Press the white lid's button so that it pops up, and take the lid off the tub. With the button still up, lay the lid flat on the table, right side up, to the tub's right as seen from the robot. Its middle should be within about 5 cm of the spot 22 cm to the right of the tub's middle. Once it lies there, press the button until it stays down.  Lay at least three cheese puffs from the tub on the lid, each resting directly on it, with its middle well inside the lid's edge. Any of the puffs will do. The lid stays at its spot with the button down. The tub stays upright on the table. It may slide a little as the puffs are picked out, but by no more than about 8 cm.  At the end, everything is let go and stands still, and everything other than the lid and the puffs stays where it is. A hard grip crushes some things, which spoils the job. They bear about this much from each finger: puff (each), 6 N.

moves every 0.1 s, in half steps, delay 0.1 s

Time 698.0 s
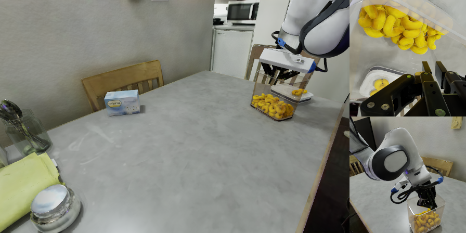C532 R598565410512591540421484559015e609436298

R510496500498498494500
R506496500
hold
hold
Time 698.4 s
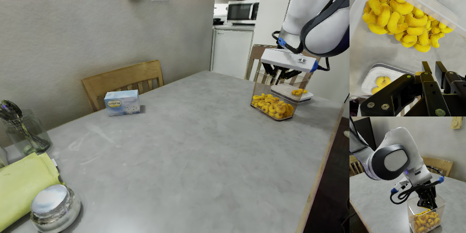C532 R599565410514591540420487559015e609435298

hold
R500500504
R500500504
R500500504
R498500504
R498500504
R498502504
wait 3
R500508502500500500511
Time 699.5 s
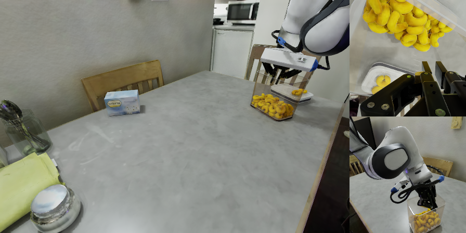C532 R599565410514591540420487559015e609435298

R500512502500500500511
R502526504500500500509
R504540504
R504552506
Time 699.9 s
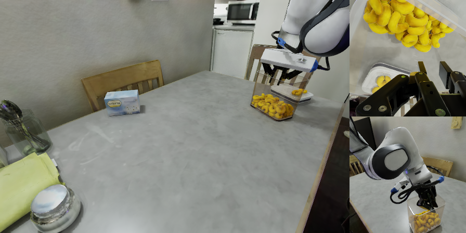C532 R599566409515591539420488559026e609436298

R502556510
R500550512
R499540514504500506500
R495526514504500506500
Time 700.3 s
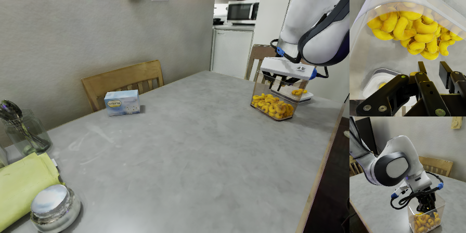C532 R601572409516591539419490558026e606439301

R493516512504502506500
R492510510502502506500
R494508508502502506500
R494508508502502506500
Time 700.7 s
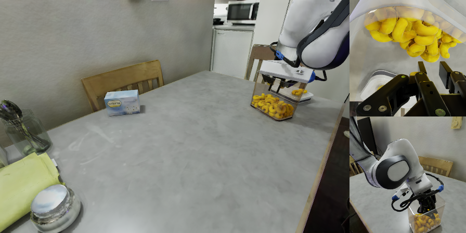C532 R601573410516591539419490557026e605440302

R494510506502502506500
R496508506502502506500
R498508504
R498504504
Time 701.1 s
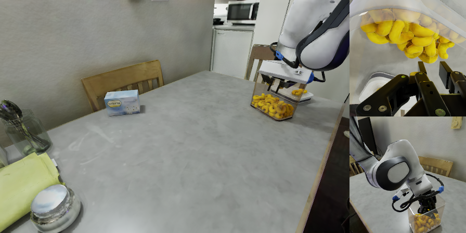C532 R600574410515591540420487558026e606441303

hold
hold
hold
hold
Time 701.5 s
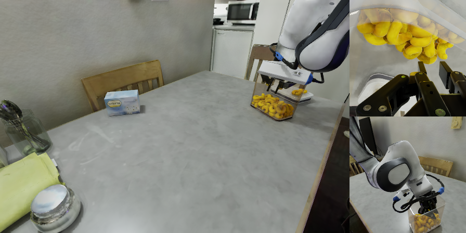C532 R600575411514591540420486558026e605441303

hold
hold
R502502498500500500494
R500506498500500500494
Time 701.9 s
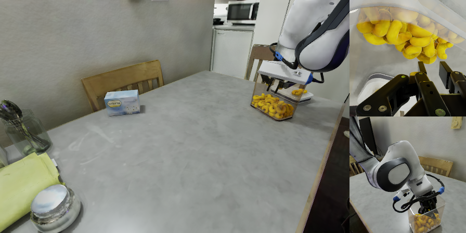C532 R600575411514591540420487558026e605441303

R500512498500500500494
R500518498
R500520500
R500520500
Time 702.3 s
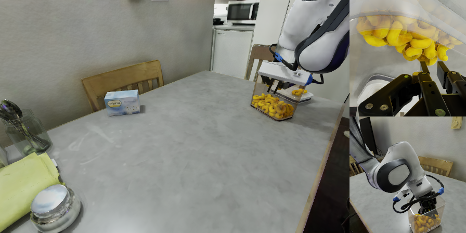C532 R600576411514591540420487558020e605442304

R500520502
R498518504
R498516506
R498514506
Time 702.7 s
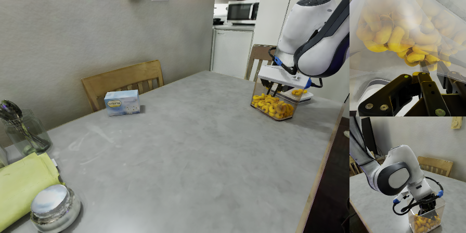C532 R600578410514591540420487558020e604443305

R498510506
R498506504
R500504502
R500502502
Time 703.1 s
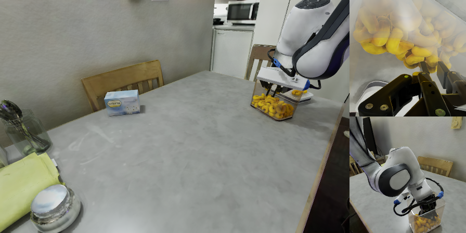C532 R600580411514591540420487558020e603444305

hold
R500502502500500500495
R500502500500500500495
hold
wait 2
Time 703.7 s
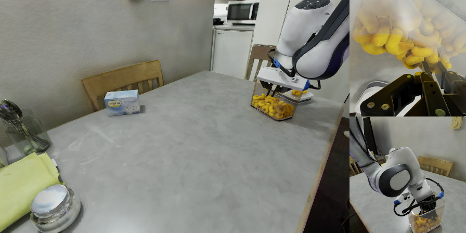C532 R600580411514591540419487558015e603444306

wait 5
R498496500
R498490502
R498476502
R498464502
R498444496
R500428490
R503422484
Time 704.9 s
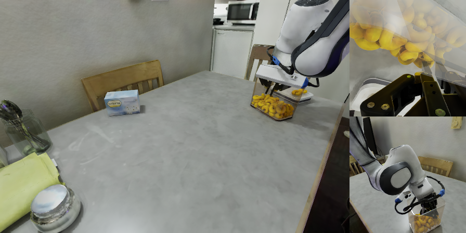C532 R599577413513590541420485558015e604443305

R503422478
R505438474
R507454470496498496500
R511472470496498496500
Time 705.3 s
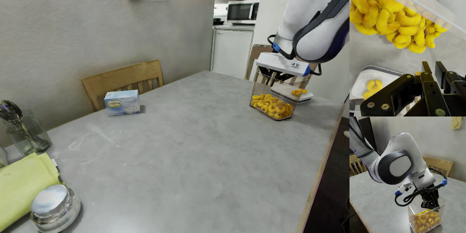C532 R597568414512590542420484558015e607439301

R513484469496498496500
R513488471494498496500
R513490473496498496500
R511488476496498496500
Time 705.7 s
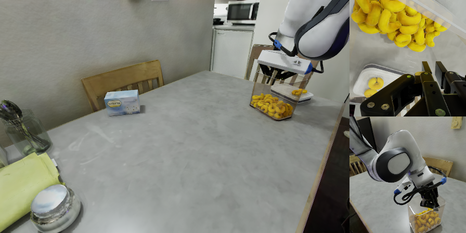C532 R597567413512590542420484558015e607438300

R511488478496500496500
R509488480
R505488484
R502492490
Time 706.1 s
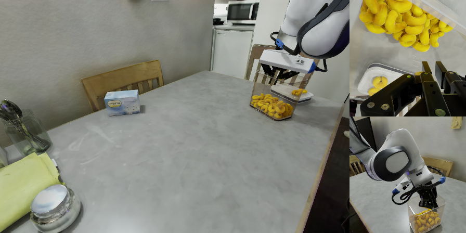C532 R599566411514590540420486558015e608437299

R500498496
hold
R500504504
R500504506
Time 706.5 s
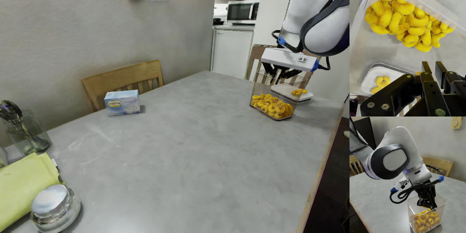C532 R599565409514591540420487558015e609435297

R500504506
R500504506
R500504506
R500504506
R500504506
R500502506
R500502506
R498500506
R498500506
R498500506
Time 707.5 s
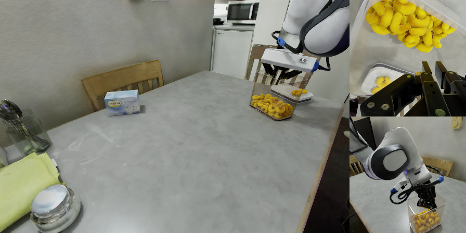C532 R599565409514591540420487558015e609436298

R498500504
hold
hold
hold
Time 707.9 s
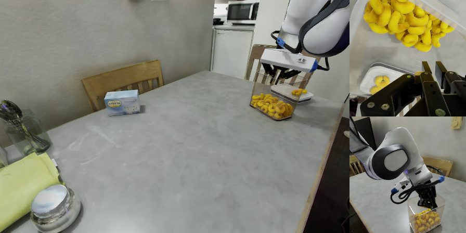C532 R599565410514591540420487558015e608436298

hold
R500504500500500502505
R500510502500500502505
R498524502
R498538504500500506500
R496550506498500508500
